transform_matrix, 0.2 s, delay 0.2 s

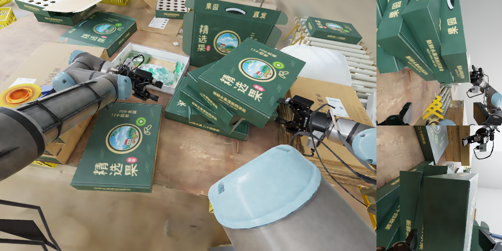R 431 -424 307, 79 48 -37, 25 29 92, 88. L 573 -8 286, -33 -91 -27, -22 -20 96, 87. Camera 77 3 767, 56 -16 -81, -16 -98 8
right matrix: -0.554 0.251 0.793 0.431 0.825 0.290 0.485 -0.424 -0.108 0.924 -0.368 0.307; gripper: 0.088
left matrix: 0.918 -0.216 -0.332 0.573 -0.374 -0.201 -0.905 -0.008 0.129 0.955 -0.265 0.286; gripper: 0.087

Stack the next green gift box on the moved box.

right matrix: -0.523 0.253 0.814 0.454 0.845 0.275 0.458 -0.452 -0.108 0.928 -0.358 0.309; gripper: 0.087
left matrix: 0.905 -0.221 -0.363 0.594 -0.405 -0.190 -0.895 -0.037 0.129 0.957 -0.261 0.293; gripper: 0.088
